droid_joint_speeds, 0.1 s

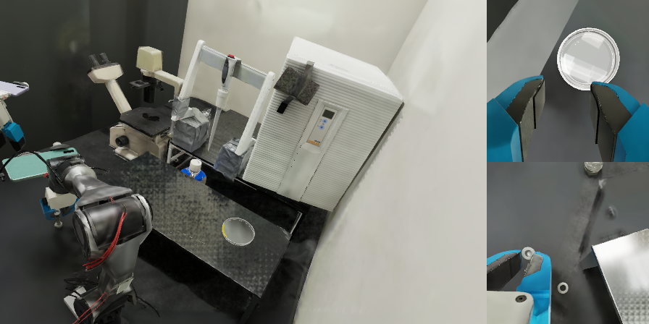R joints 68 72 -47 -1 33 136, 148 47 71, 21 45 -87, 91 -42 0, 16. L joints 22 67 -64 3 69 132, 250 382 97, 27 13 -95, 39 -92 -1, 44. Camera -242 -525 782, 82 19 -54, 38 -88 27

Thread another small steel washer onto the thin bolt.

[0.00, 0.01, -0.01, -0.01, 0.00, 0.01, 0.99, 0.00, 0.00, 0.00, 0.00, 0.00, 0.00, 0.72]
